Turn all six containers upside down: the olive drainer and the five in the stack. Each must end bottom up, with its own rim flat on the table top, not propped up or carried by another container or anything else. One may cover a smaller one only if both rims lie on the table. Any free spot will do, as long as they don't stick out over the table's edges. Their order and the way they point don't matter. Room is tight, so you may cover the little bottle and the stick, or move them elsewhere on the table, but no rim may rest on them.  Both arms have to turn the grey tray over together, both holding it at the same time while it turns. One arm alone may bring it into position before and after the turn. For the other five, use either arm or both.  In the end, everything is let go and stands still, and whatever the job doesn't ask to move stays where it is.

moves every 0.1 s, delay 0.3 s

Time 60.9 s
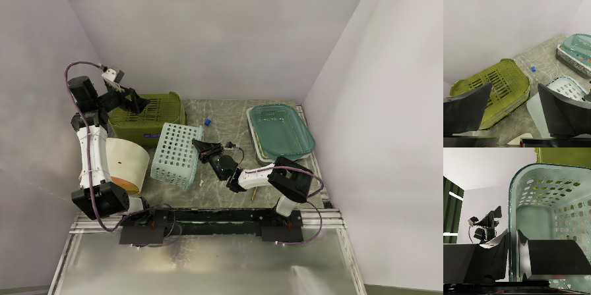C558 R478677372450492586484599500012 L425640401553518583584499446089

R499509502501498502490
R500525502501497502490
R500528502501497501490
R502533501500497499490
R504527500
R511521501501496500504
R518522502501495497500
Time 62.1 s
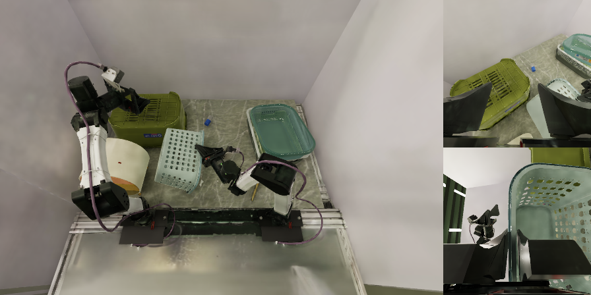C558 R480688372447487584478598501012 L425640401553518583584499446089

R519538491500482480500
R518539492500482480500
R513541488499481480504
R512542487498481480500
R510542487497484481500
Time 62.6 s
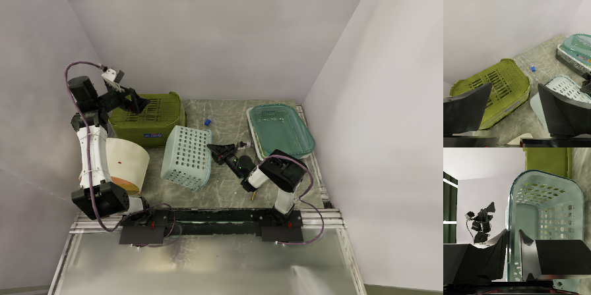C558 R493692375437490577486599502018 L425640401553518583584499446089

R508541487496486483505
R507541486495487483505
R508543488495488484500
R510544490494489484500
R510544491494489484500
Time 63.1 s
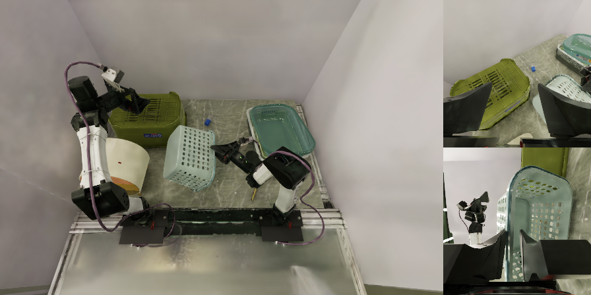C558 R496695375425492566493600504023 L425640401553518583584499446089

R509545491493490484500
R508544491493491484500
R505542491492493486500
R504540491492495487500
R503538492492496487500
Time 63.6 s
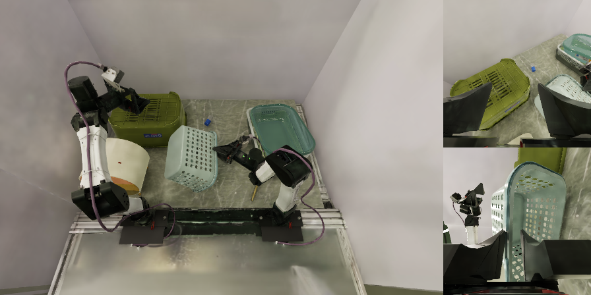C558 R499697374418495557498600506026 L425640401553518583584499446089

R503538493492496488500
R503538493492497488500
R503537494492497488500
R504537494492497488500
R504536495492497488500
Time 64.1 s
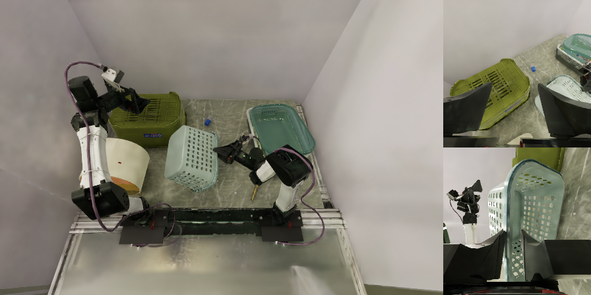C558 R499698374416496555499600506026 L425640401553518583584499446089

R504536495492497488500
R504536495492498488500
R504536495492498488500
R503536495492498488500
R504536495492498488500
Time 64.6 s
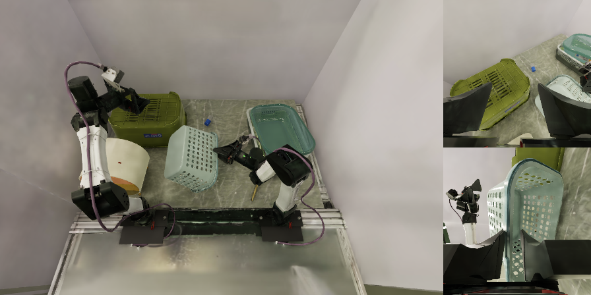C558 R499698374416496554499600506026 L425640401553518583584499446089

R504536495492498488500
R504536496492498488500
R504536495492498488500
R503536495492498488500
R504536495492498488500
R504536495492498488500
R504536495492498488500
R504536495492498488500
R504536495492498488500
R504536495492498488500
R503536495492498488500
R504536495492498488500
R503535495492498489500
R504534495492498489500
R504533496492499490500
R504532496492499490500
R504531496492499490500
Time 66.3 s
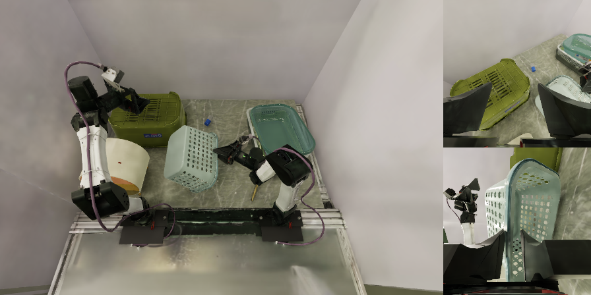C558 R499699373416497553501600506026 L425640401553518583584499446089

R504531496492499491500
R504530496492499491500
R504529496492499491500
R504528496493499491500
R504528496493499491500
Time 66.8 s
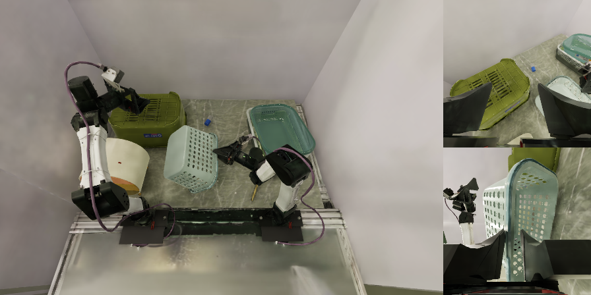C558 R499700373415498553502600506026 L425640401553518583584499446089

R504528496493499491500
R504528496493499491500
R504534496493499491500
R504540496493499491500
R504540496493499491500
R506537496494499492500
R508527495496499494500
R508521495498499495500
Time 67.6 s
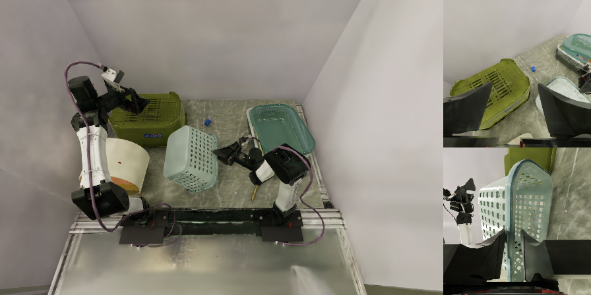C558 R499704373415501553504600504026 L425640401553518583584499446089

R510520495497499495500
R511517495498499495500
R512512494498499495500
R513507495498499495500
R511506495498500496500
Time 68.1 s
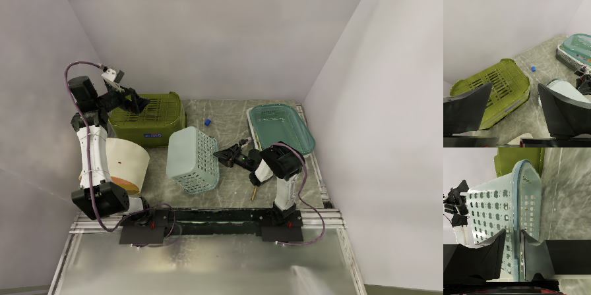C558 R500709374415504553506600501027 L425640401553518583584499446089

R509505496499500496500
R506507495498500496500
R506509495498500496500
R506509496498500496500
R506509496498500496500
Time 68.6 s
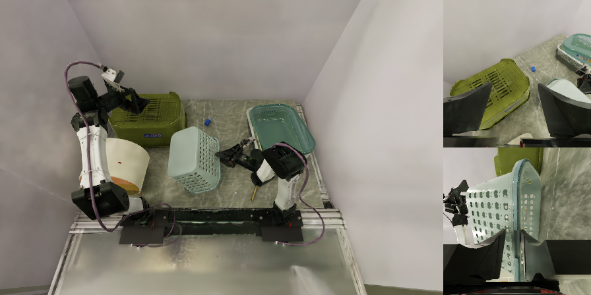C558 R502708373415505553506600501027 L425640401553518583584499446090

R506508496498500496500
R506508496498500496500
R506508496498500496500
R506508496498500496500
R506508496498500496500
R505508496498499496500
R503506498499499497500
R501505499
R500504499
R500504499
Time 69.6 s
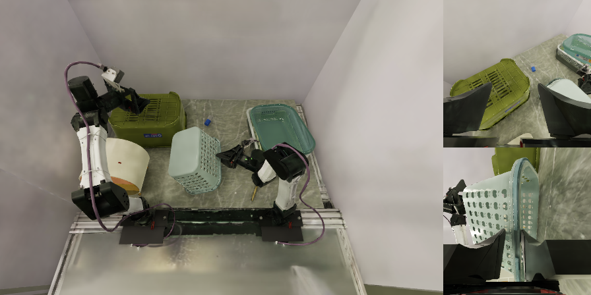C558 R503709373415507552508600500027 L425640401553518583584499446090

R500504499
R500504499
R500504499
R500504499
R500504499
R500504499
R500504499
R500504499
R500504499
R497504499499501496522
R495504500499501494522
R494501500499501493535
R494495501500502494521
R491497501501502493533
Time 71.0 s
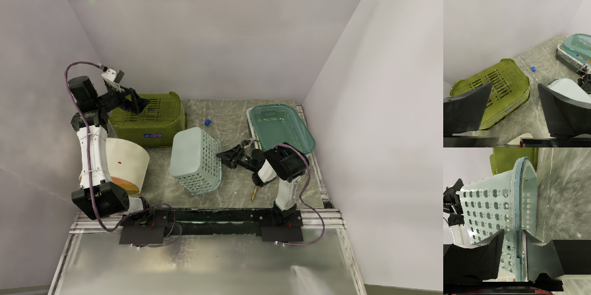C558 R503711372415509552511599500041 L425640401553518583584499446090

R490499501501502492521
R495512503501502492515
R501521504502502492500
R499521505502502494500
R495520503501502496500
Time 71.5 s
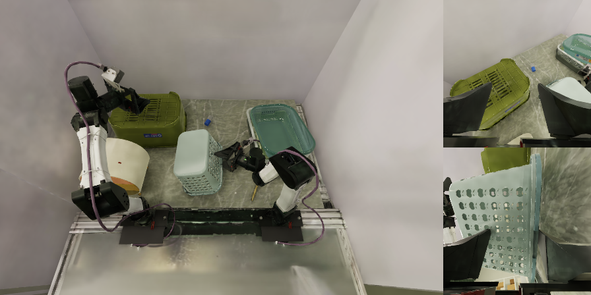C558 R503711371416517552519598498087 L425640401553518583584499446090

R483510501502502499500
R471501499503502501500
R458495497503501502500
R451489499504502503500
R461489505503504504500
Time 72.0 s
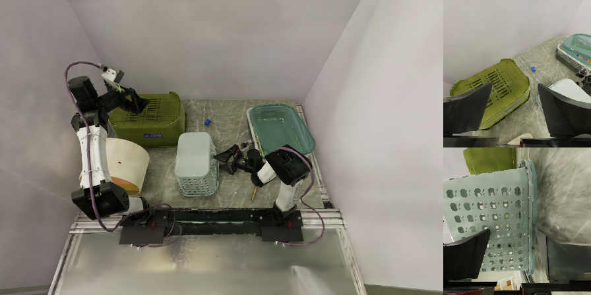C558 R502719370418525552527596497089 L425640401553518583584499446090

R462493504501505503500
R462498504499506502500
R465498504499506502500
R461499501498505502500
R462501501497505501500
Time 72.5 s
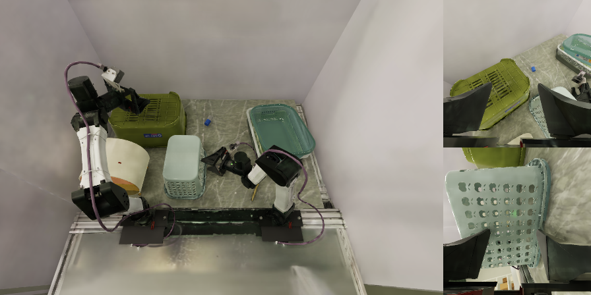C558 R487718366416522550527596502089 L425640401553518583584499446090

R470502503497505501500
R476504501497505498500
R483508501497505494500
R494513503498505487500
R502513503499504482500
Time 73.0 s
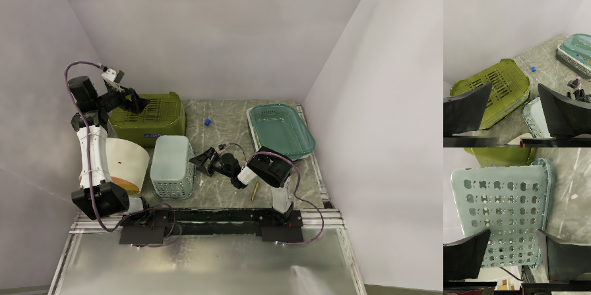C558 R474716365416520551525597503089 L425640401553518583584499446090

R506510503500503483500
R509501504501503489500
R508497505502503494500
R509497506501503497500
R510496505501502498500
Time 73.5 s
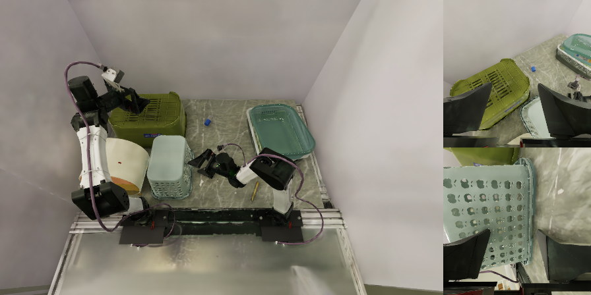C558 R474721364421534551539592499089 L425640401553518583584499446090

R512496505
R512497504
R511498501
R508498500
R505498500
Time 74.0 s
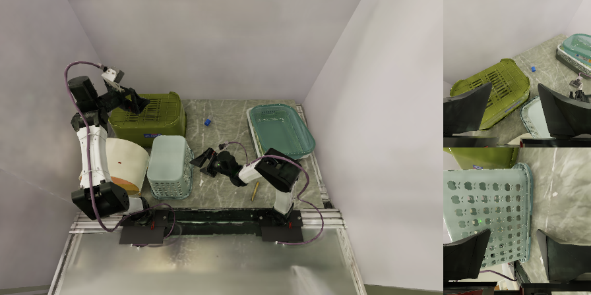C558 R477720365423537553543590500089 L425640401553518583584499446090

R503497500
R501498500
R501498500
R501498501
R501498501
